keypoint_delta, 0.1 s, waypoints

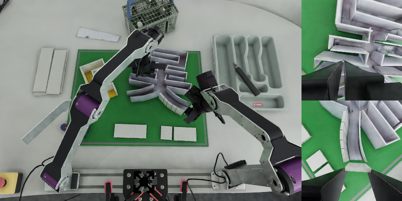R 174 793 266, -19 96 19, 69 0 73, 44. L -20 789 412, 4 100 4, 100 -3 -7, 0. Camera 861, 1 94 35, 100 -1 0

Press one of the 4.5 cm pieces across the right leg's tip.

R500506499530501531470502467 L499504500500501501500501501
